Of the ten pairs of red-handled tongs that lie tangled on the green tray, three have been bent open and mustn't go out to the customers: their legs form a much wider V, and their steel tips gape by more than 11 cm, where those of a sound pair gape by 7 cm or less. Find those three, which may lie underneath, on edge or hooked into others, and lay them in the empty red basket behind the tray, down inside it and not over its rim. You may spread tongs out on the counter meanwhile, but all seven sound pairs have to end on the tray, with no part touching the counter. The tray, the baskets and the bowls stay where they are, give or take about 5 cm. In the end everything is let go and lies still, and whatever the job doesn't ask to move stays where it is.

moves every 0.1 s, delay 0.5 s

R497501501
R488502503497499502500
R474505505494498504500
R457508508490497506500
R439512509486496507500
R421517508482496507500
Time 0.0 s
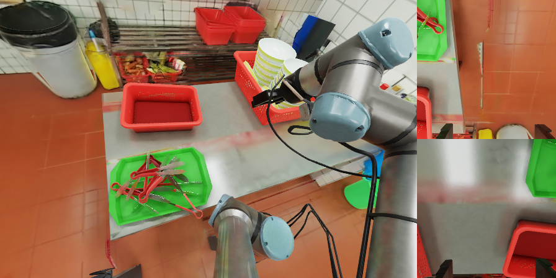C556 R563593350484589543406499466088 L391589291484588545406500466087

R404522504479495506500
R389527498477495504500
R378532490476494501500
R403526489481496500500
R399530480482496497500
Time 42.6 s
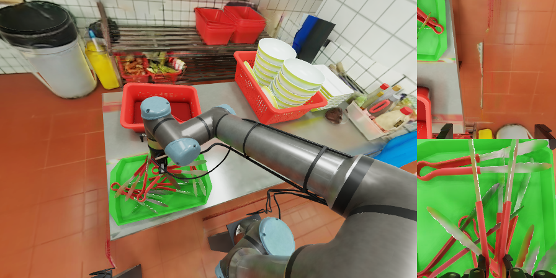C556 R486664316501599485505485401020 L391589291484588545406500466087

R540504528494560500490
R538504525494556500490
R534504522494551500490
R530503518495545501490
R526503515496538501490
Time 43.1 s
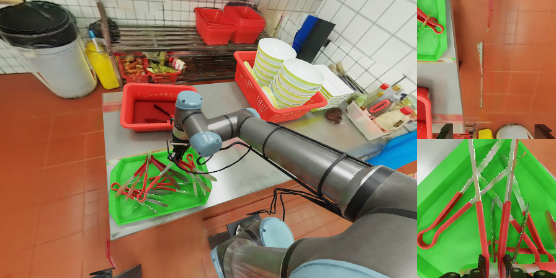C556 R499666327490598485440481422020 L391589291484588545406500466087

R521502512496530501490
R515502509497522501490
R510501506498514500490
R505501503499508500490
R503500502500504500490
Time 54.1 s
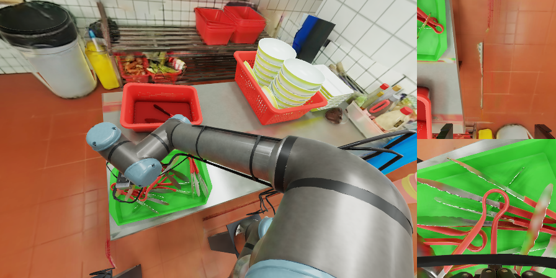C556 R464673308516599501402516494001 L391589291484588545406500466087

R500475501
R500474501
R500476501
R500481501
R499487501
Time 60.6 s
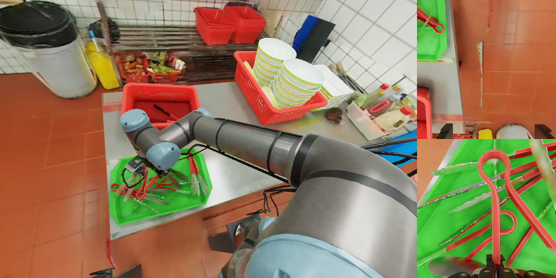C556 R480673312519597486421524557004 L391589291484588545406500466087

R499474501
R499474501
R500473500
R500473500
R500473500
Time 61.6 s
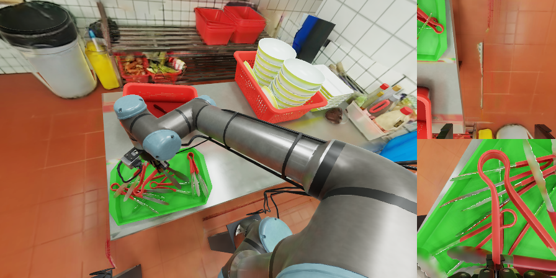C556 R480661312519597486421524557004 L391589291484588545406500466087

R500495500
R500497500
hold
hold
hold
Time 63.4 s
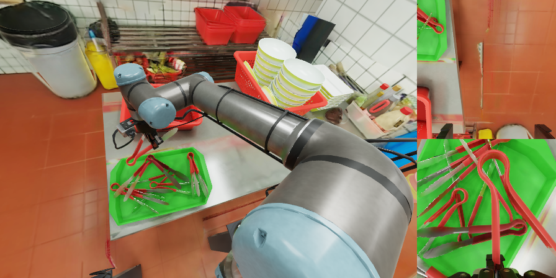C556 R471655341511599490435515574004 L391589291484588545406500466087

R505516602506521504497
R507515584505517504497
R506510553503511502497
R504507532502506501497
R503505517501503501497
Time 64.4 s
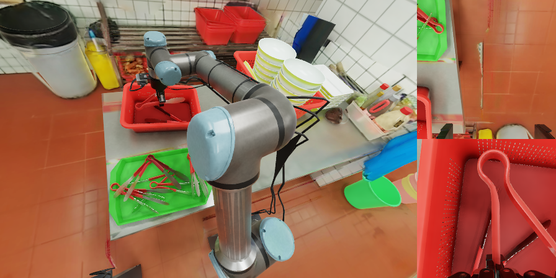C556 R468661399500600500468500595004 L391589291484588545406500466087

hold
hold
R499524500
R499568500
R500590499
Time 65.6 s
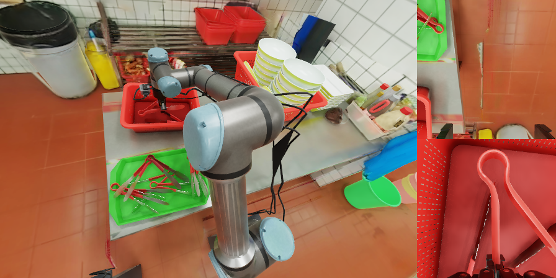C556 R468680400500600500469500595004 L391589291484588545406500466087

hold
R500497500
R500497500
R500497500
R500497500
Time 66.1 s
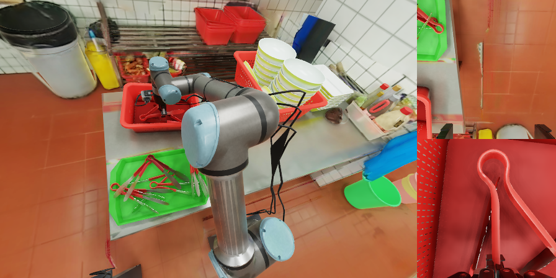C556 R469685400500600500469500595004 L391589291484588545406500466087

R500497501
R500498501
hold
hold
hold
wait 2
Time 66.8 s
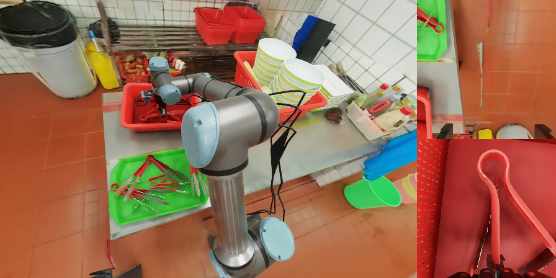C556 R469684400500600500469500595004 L391589291484588545406500466087

R500500500500500500530
R500500500500500500530
R500500499500500500530
R500499499500500500530
R500493499500500500523
R500487499499500500509
R500482499
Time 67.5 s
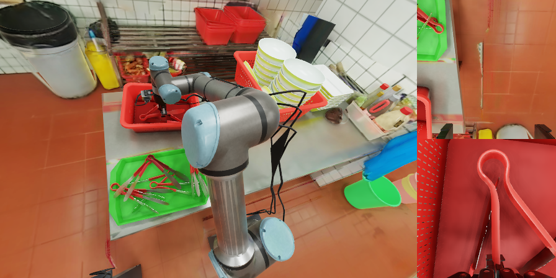C556 R469684400500600500469500595004 L391589291484588545406500466087

R500478500
R499476500
R500475501
R500475501
R500475501
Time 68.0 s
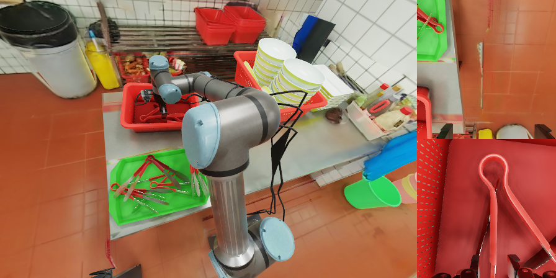C556 R469682400500600500469500595034 L391589291484588545406500466087

R500475500
R500475500
R500474500
R500474500
R500474500
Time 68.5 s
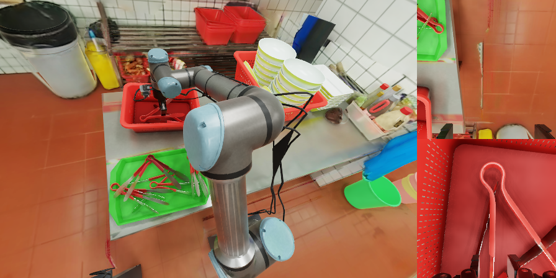C556 R469675400500600500469500595034 L391589291484588545406500466087

R500475500
R500481500
R500487500
R500492500
R500496501
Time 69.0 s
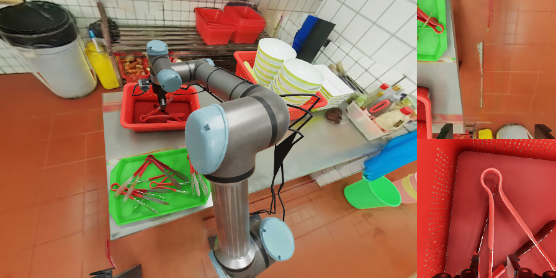C556 R469668400500600500469500595034 L391589291484588545406500466087

hold
hold
hold
hold
hold
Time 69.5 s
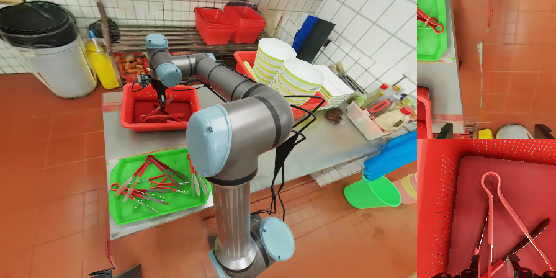C556 R469663400500600500469500595034 L391589291484588545406500466087

R500502500
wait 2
R500502499
R500502499
hold
R500500497500502500500
R499499489500505500500
R499497478499511501500
R498494464498517502500
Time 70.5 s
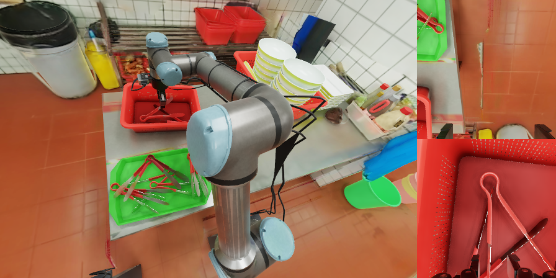C556 R469663400500600500469500595034 L391589291484588545406500466087

R498491450496523503500
R499491437495529504500
R500492425494534504500
R502492416492538503500
R504494410491541503500
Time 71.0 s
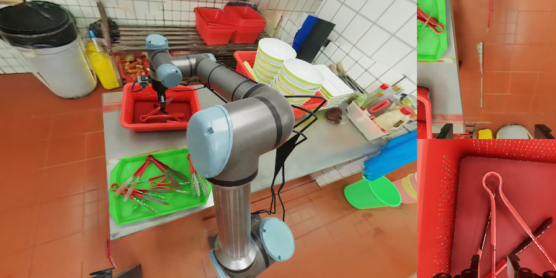C556 R469664397499600499474501597034 L391589291484588545406500466087

R506496406490542502500
R508497406490542502500
R509499409490540501500
R510500415491537500500
R510501425491532500500
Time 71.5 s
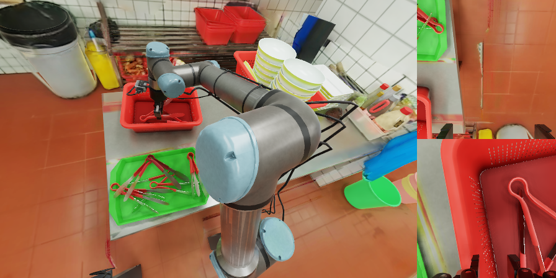C556 R469662376495600493507507599034 L391589291484588545406500466087

R509502437493527500500
R506501454495520500500
R504500470497513500500
R502499483498507500500
R501498491499503500500
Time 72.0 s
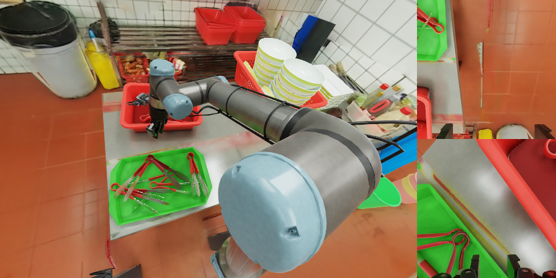C556 R472662349489598486547517587034 L391589291484588545406500466087

R500498496
R500498498
R499498498
R499498499
hold
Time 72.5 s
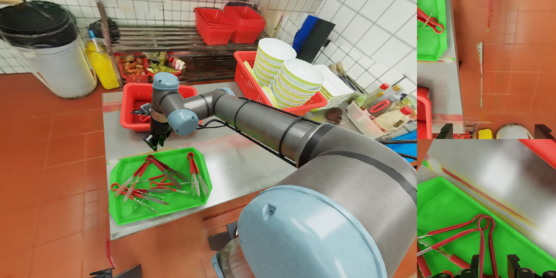C556 R473663338487598483560521577034 L391589291484588545406500466087

hold
hold
hold
hold
R499506500
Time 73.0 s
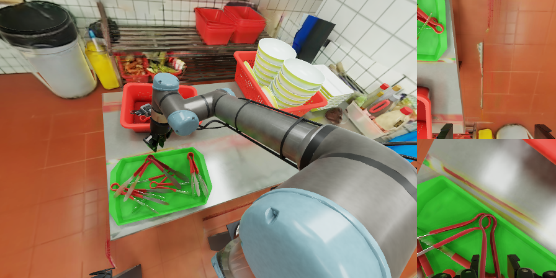C556 R473663337487598483560521577034 L391589291484588545406500466087

R498512498
R498518497
R498519496
R498521496
R497522495
R497524495
R497521496
R497522496500501500506
R497522495500501500506
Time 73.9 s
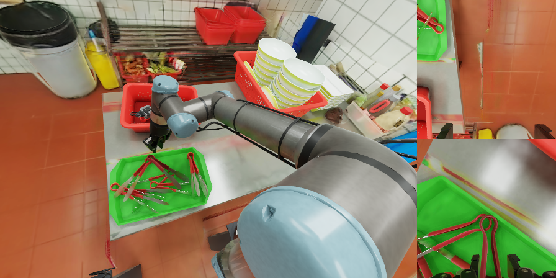C556 R473666337487598484560521577034 L391589291484588545406500466087

R497524495500501500506
R498521495500500500506
R498522495500500500505
R498523495
R497524495
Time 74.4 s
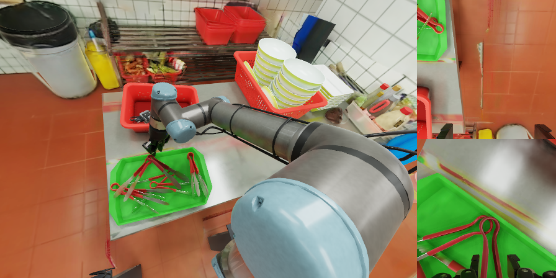C556 R471671336487598484560521577034 L391589291484588545406500466087

R498521496
R498522496
R498522495
R498524495
R498521495
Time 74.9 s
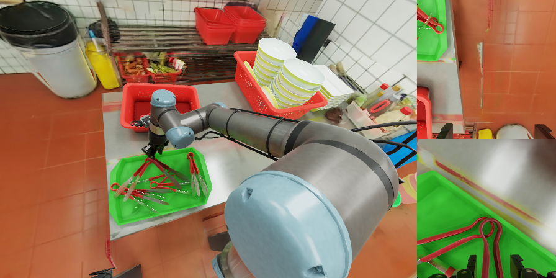C556 R471678335486598484561521577040 L391589291484588545406500466087

R498522495
R498523495
R498519496
R499517497
R499513497
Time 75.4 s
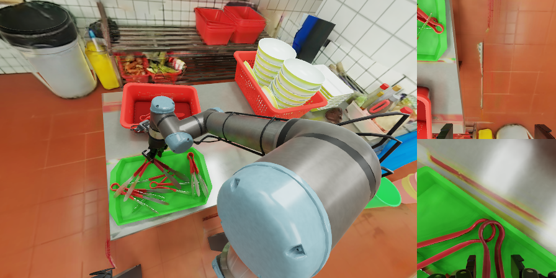C556 R470684333486598484561521577041 L391589291484588545406500466087

R500510498
R500508498
R500506498499500499460
R500505498499500499460
R501504499499500500460
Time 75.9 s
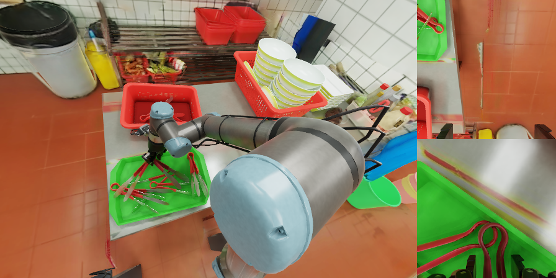C556 R469689333486598484561521577041 L391589291484588545406500466087

R501503499
R501502499500500500467
R501502500500500500476
R501502500500500500476
R501501500500500500476
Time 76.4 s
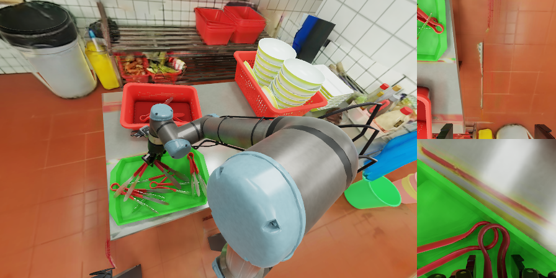C556 R469690332487598484561521577034 L391589291484588545406500466087

R501495500
R501488500
R501482500
R501478501
R500475502
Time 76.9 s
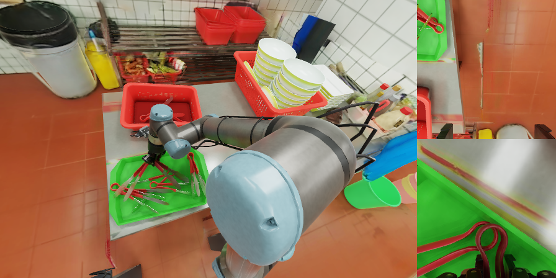C556 R469691332487598484561521577025 L391589291484588545406500466087

R500474502
R500473502
R500472502
R499476502
R499482502
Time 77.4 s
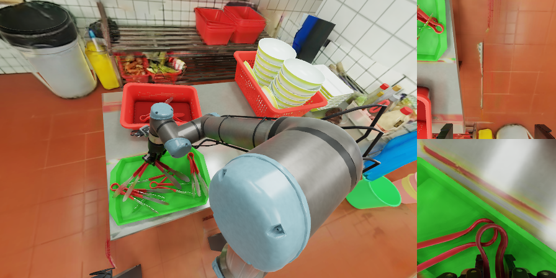C556 R469688332487598483561521577025 L391589291484588545406500466087

R499488502
R499492502
R499494502
R499496501
R499497501
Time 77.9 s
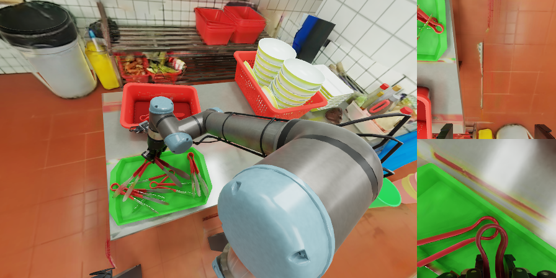C556 R469681332487598483561521577025 L391589291484588545406500466087

hold
hold
hold
hold
hold
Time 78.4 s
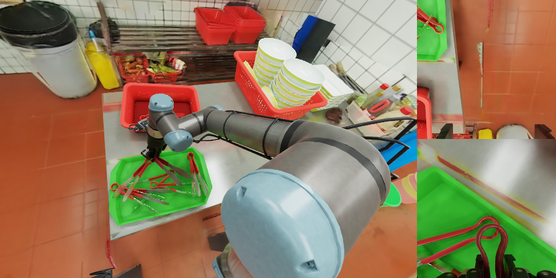C556 R469679332487598483561521577025 L391589291484588545406500466087

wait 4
R503502499502496498490
R510502499507486493490
R519500500514473486490
R526494503520460479490
R530486507524452474490
R528479509523451473490
R522478510519459477490
R514482508513471483490
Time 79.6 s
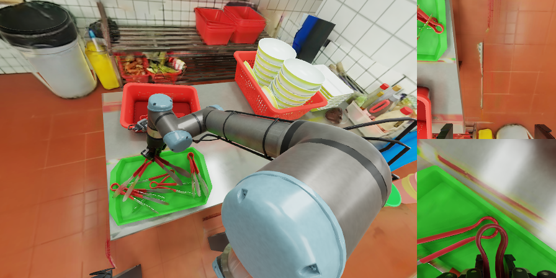C556 R470679332491599486556517581025 L391589291484588545406500466087

R508487505508483490490
R504491503504491495490
R502494502502496498490
R501496501
R500497501
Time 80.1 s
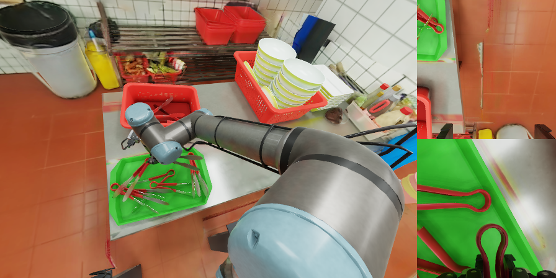C556 R479676334517598510515487598025 L391589291484588545406500466087

hold
hold
hold
R500505500
R500511500
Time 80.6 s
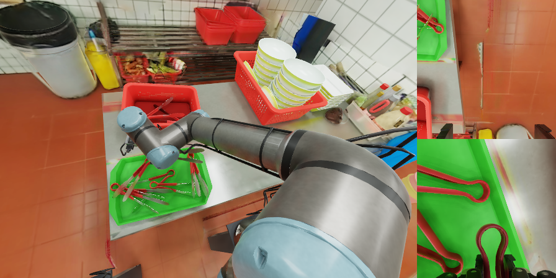C556 R480674335520597515507483598025 L391589291484588545406500466087

R500517500
R500522499
R500524499
R500525499
R500525499500500499490
R500525499
R501525499
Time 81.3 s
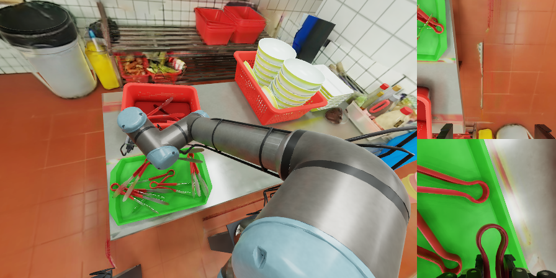C556 R479675335520597516506483598025 L391589291484588545406500466087

R501525499
R501525500
R501525499
R501520499
R501514499500500500518
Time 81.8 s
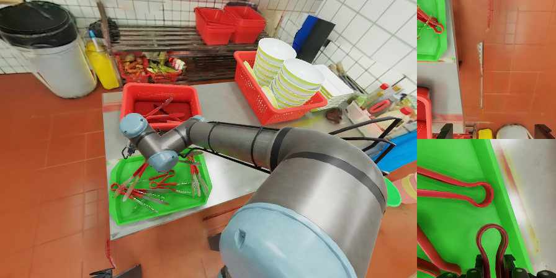C556 R479682335520597516506483598025 L391589291484588545406500466087

R501509499500500500518
R500505499500500500518
R500503499500500500518
R499496498500500500517
R498490497
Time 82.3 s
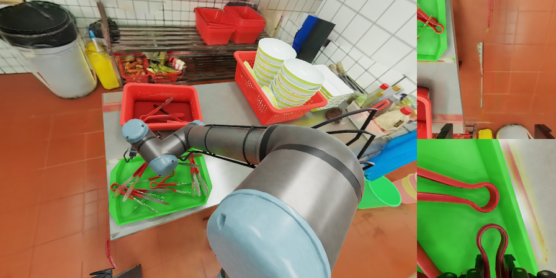C556 R479688335520597516506483598025 L391589291484588545406500466087

R498484497
R496479497
R496476497
R495475497
R495474497
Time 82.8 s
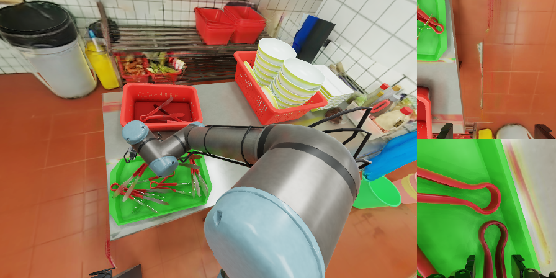C556 R479689335520597516506483598043 L391589291484588545406500466087

R496479498
R497485498
R498490499
R499494500
R499496500
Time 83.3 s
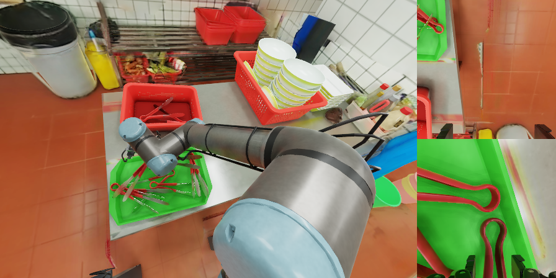C556 R478683334520597516506483598043 L391589291484588545406500466087

R499497500
R499498500
hold
hold
hold
